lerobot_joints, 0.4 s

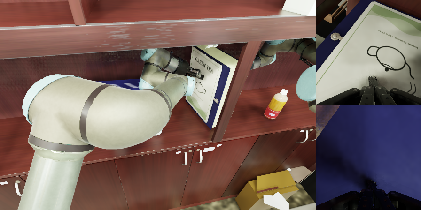R joints 74 -35 36 -18 -26 -200, 733 -223 275, -16 98 -12, -80 -20 -56, 0. L joints 58 -45 66 -156 -136 9, 709 -105 273, 6 -86 -50, 87 29 -39, 1. Camera 49 247 688, 75 -15 -64, -19 -98 1
{"right_j1.pos": 73.8, "right_j2.pos": -34.6, "right_j3.pos": 36.0, "right_j4.pos": -17.5, "right_j5.pos": -26.0, "right_j6.pos": -199.7, "right_grip.pos": 0, "left_j1.pos": 58.4, "left_j2.pos": -45.3, "left_j3.pos": 65.7, "left_j4.pos": -155.9, "left_j5.pos": -135.5, "left_j6.pos": 8.6, "left_grip.pos": 1}

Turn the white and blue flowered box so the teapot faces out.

{"right_j1.pos": 73.7, "right_j2.pos": -34.2, "right_j3.pos": 35.7, "right_j4.pos": -16.9, "right_j5.pos": -26.5, "right_j6.pos": -200.0, "right_grip.pos": 0, "left_j1.pos": 57.3, "left_j2.pos": -46.1, "left_j3.pos": 66.8, "left_j4.pos": -157.8, "left_j5.pos": -134.8, "left_j6.pos": 7.4, "left_grip.pos": 0}
